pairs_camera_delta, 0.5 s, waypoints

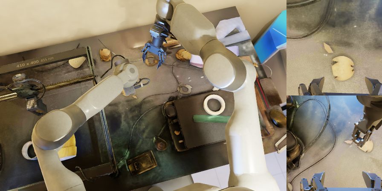R 36 -142 1063, -17 60 78, -89 -43 13, 68. L -91 -39 1168, -6 17 98, -94 33 -11, 75. Camera 1163, 0 -31 -95

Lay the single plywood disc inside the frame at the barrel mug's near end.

R: position x=+0 y=+0 z=+0 rotation rx=-0.1 ry=+0.0 rz=-0.1 grip=+1 | L: position x=-2 y=-2 z=+26 rotation rx=+1.1 ry=-2.3 rz=-5.7 grip=+1
